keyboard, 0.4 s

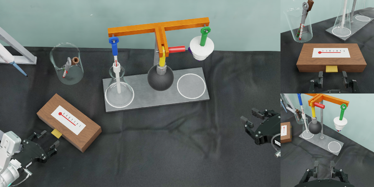R 254 805 343, -51 51 69, 80 0 60, 27. L -273 1081 389, 57 36 74, 79 -1 -61, 45. Camera 1126, 0 89 45, 100 0 0

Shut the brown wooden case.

L> a15 r37 s18 z2
